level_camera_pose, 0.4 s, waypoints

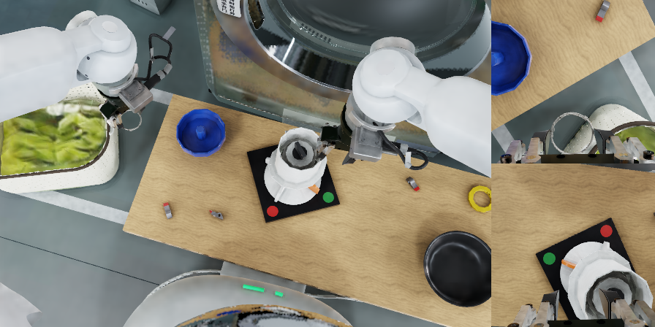R 164 878 306, -8 100 -1, -98 -8 16, 41. L -240 952 422, -8 99 6, -71 -2 -70, 46. Camera 1264, 0 95 32, 100 0 0
R541719326492600499402492516041 L440738355492599506429498430046

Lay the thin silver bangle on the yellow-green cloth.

R532725333496600499404496472040 L404744364489599509435499424040
